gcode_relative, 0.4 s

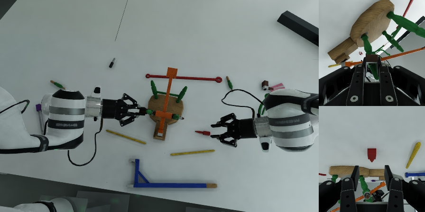R 408 -197 46, 3 77 -64, -100 4 1, 45. L 432 115 103, 25 -89 -39, 78 -5 62, 22. Camera 140 8 756, 45 5 -89, 14 -99 1

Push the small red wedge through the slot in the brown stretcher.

T1 G91 G1 X1.0 Y6.5 Z-12.1 A0.0 B0.0 C0.0 S45.5
T2 G91 G1 X0.0 Y0.0 Z0.0 A0.0 B0.0 C0.0 S0.3
